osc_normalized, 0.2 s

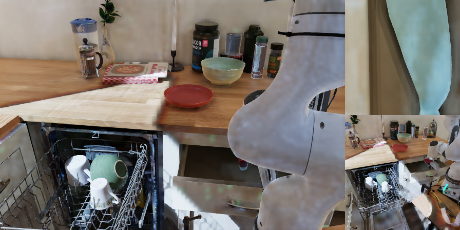R 279 -135 -160, 2 -24 -97, 96 -28 9, 38. Camera -340 290 459, 87 -17 -46, -19 -98 0

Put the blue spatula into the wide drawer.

[-0.044, 0.020, 0.086, -0.083, -0.025, -0.066, 0.08]
